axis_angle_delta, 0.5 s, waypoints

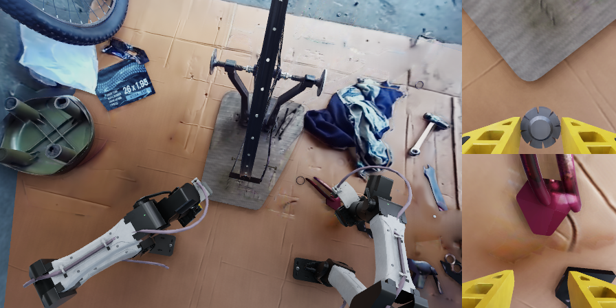R 215 -356 74, 5 0 -100, 66 -75 3, 38. L 156 158 137, 30 -26 -92, -65 -76 0, 28. Camera 107 27 1021, 25 4 -97, 17 -99 0

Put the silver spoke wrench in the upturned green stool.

right position: -0.4 -2.3 0.7; rotation: 0.00 0.15 -0.99 5.1; gripper: 8.6
left position: 7.2 13.4 2.6; rotation: -0.02 -0.03 1.00 42.1; gripper: 0.0
